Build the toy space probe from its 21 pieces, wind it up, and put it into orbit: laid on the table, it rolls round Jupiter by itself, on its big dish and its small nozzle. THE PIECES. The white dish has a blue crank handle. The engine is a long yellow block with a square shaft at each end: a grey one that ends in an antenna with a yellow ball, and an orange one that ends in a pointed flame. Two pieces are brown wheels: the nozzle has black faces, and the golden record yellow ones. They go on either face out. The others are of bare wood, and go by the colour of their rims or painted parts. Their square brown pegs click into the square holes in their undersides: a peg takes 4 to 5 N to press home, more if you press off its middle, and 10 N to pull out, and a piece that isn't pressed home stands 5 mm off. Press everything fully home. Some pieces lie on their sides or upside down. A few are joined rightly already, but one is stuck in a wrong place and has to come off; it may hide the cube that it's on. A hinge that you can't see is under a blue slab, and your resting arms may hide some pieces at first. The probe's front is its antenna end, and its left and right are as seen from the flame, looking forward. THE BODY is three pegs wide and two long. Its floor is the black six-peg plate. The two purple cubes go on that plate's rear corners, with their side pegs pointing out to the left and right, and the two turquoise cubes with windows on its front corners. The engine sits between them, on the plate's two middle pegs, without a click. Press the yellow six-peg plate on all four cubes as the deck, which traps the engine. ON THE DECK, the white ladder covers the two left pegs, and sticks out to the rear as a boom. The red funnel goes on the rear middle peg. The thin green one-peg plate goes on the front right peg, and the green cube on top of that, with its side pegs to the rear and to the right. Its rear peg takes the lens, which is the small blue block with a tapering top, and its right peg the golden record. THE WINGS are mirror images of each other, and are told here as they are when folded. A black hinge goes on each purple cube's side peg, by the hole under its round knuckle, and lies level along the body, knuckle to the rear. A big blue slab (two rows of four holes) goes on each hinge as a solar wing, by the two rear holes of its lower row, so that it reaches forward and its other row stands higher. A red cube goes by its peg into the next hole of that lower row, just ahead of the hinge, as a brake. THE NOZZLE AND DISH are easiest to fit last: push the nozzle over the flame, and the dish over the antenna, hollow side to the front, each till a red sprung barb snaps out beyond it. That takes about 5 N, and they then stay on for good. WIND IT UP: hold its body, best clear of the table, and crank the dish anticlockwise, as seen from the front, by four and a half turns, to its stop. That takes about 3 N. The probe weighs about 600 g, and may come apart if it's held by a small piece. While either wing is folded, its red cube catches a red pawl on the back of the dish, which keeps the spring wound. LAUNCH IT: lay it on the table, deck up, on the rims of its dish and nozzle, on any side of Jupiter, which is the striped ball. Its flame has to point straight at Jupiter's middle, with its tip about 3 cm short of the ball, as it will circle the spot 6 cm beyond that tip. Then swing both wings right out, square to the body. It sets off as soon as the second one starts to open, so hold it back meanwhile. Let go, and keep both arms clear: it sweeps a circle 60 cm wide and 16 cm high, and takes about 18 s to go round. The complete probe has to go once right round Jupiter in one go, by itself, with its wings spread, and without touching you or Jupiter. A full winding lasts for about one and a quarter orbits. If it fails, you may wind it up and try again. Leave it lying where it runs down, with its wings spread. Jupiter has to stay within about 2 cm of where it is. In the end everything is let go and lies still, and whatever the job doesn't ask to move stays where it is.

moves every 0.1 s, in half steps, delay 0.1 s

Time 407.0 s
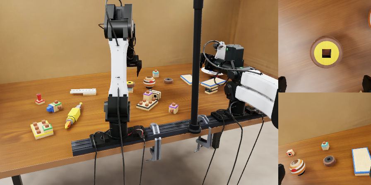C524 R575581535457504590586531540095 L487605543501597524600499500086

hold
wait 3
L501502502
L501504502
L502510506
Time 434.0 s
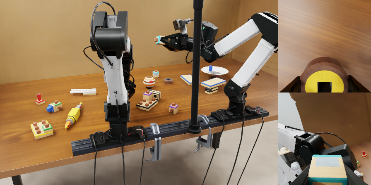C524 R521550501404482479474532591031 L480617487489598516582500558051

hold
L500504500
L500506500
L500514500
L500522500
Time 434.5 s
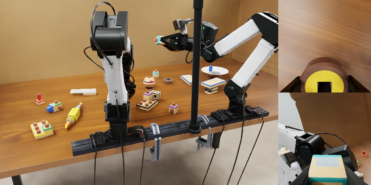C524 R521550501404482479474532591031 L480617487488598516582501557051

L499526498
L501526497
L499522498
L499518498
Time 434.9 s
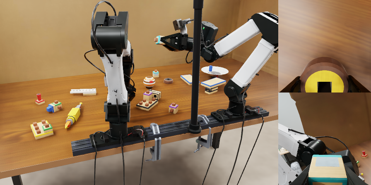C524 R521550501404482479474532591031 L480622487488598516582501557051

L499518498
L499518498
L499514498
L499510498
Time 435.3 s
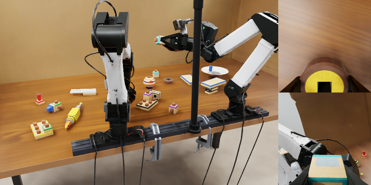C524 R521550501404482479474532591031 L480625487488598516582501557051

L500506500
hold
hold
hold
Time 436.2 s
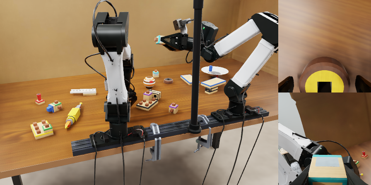C524 R521550501404482479474532591031 L480626486488598516582501557070

R503486505527504508490
R504478507537506511490
R506474508545506513490
R506468508550508517490
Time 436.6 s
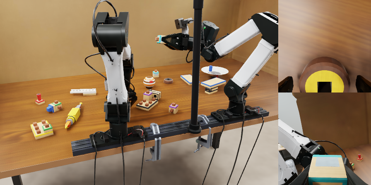C524 R522550501404482479475521595031 L480626486488598516582501557071

R506460508556508518490 L500494500
R506460508556508518490 L500492500
R506460508557508519490 L502480499
R506462505557508519490 L503468498
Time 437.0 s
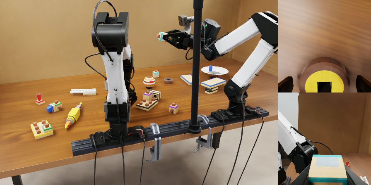C524 R524546503405480478478496598031 L480626486488598515582501557071

R506464508556508518490 L507446507507500496500
R506466508555508516490 L513426523513502494500
R506466508555508516490 L523410538518508490500
R506468508555510516490 L531404542519514485500
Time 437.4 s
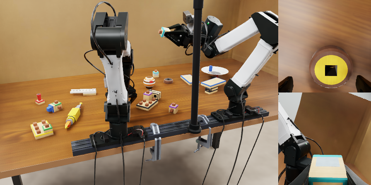C524 R525543503405478476482473595031 L479621484488598513582503557071

R504470509552510516490 L541404547520522479474
R506470508552510516490 L545406549522528475474
R503472508541506513490 L541424540519526478486
R504472507543506514490 L544422536519530475500
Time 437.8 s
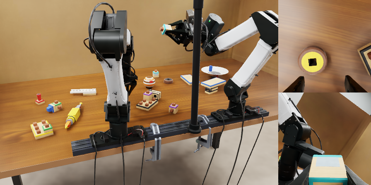C524 R527540504406478475489448585031 L484607490496598521587493548046

R503472508543508514490 L548416535518534473500
R501478509534508511490 L543426531518528476500
R502476511537508511490 L542422530519530475500
R505474511543508514490 L544418526520536472500
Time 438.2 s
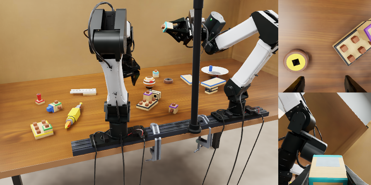C524 R528538504406478473494434575031 L489599494507596526592483536046

R507470510549510515490 L548404528524542471500
R505474511551510514490 L552400527526544470500
R504476509549510515490 L553402522529546471500
R504474509549510515490 L552404520529546471500
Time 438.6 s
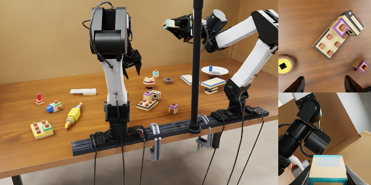C524 R530536505407478472501420560031 L494589497522592531594471518046

R502478511542508512490 L552404516529546471500
R502478511537508511490 L551402514531546471500
R500482510527506508490 L548402511531546471500
R498484508522504507490 L548400506534546472500
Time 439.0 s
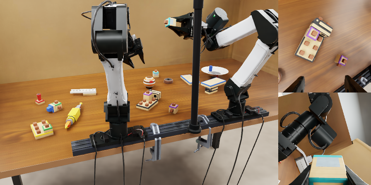C524 R531534505407479471508409540031 L500576500541584536591459491046

R498484508513504505490 L547398505537546472500
R497486509508502504490 L546398503537546472500
R497486509505502504490 L542396501540544473500
R495486511 L540398499540544473500
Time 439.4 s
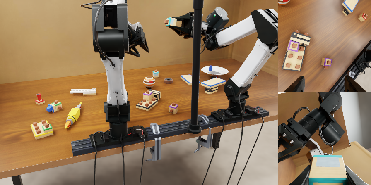C524 R531534505407479470510407535031 L506564501557573537582453466046

R495486511 L537396494541542472500
R495486511 L537394494542542474500
R495486511 L535396491544540472500
R495486511 L532396490546540471500
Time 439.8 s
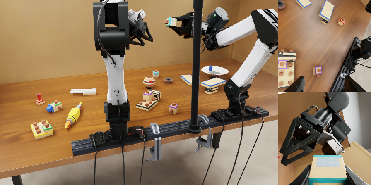C524 R531534505407479470510407534031 L510552502570561536569454444046

R495486511 L524420489535528476500
R497490509 L522422490535526476500
R497494507 L519424489533526478500
R499496506 L516424492533524478500
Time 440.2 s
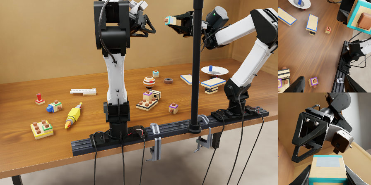C524 R531533506407479470510406534031 L513544502580549535556458429046

R499496506 L514430493530522477500
R499496506 L513436494529520478500
R498496504 L511440495527520479500
R499494503 L508444494525518480500
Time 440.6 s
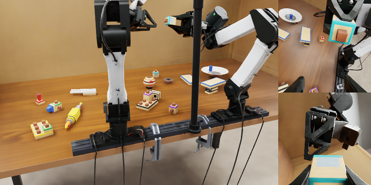C524 R531533506407479470510406534031 L514538502586540532547464419046

R499494503 L507446496524516479500
R499496503 L505446497524516479500
R499496503 L505448497523514480500
R499496503 L504452495519512482500
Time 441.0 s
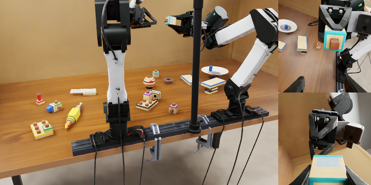C524 R531533506407479470510406533031 L515535503590532529539468414046

R499496503 L504456495515510483500
R499496503 L501460494514508485500
R499496503 L501464494511506488500
R499496503 L500466493509504489500
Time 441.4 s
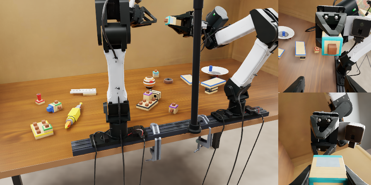C524 R531533506407479470510406533031 L515534504592527528536470411046

R499496503 L502466492508502490500
R499496503 L502468492506502491500
R499498503 L500468490506502491500
L500470490505502489500
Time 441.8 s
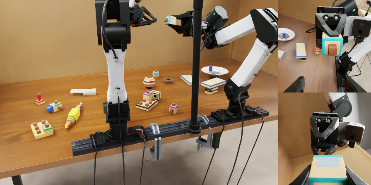C524 R531532506407479470511406533031 L515533504592527528535472411046

L500470490505502489500
L500470490503502491500
L500470490503502491500
L500470490503502491500
L500470490505502489500
L500470490505502489500
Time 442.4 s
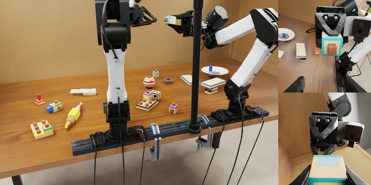C524 R531532506407478470511406533031 L515533504592526528535472411046

L500470490503502491500
L501460487505504487500
L500450483506504484500
L502452484507504486500
L503456486508504487500
L502468489506502491500
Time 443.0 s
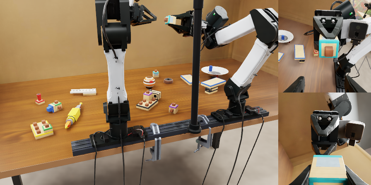C524 R531532506407478470511406533031 L515532504593524527534471410046

L502476492505502494500
L501482494504502495500
L501484494
L501484494
L501484494
L501484494
L501484494
L501484494
L501484494
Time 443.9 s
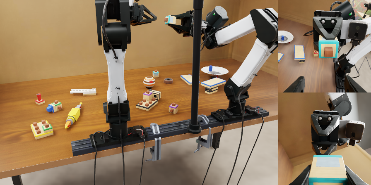C524 R531532506407478470511406533031 L515531504593524527534472410046

L501486494
L499488496
L501490497
L499490498
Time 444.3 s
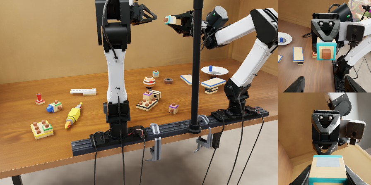C524 R531532506407478470511406533031 L515531503594522527532471410046

L499492498
L499492498
L499494498
L499496498
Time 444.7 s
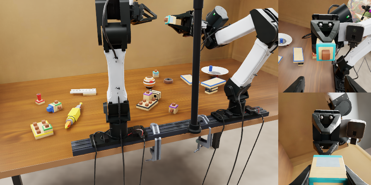C524 R531532506407478470511406533031 L515530503594522527532472410046

L499496498
L499496498
L499496498
L499496498
L499496498
L499496498
L501496497
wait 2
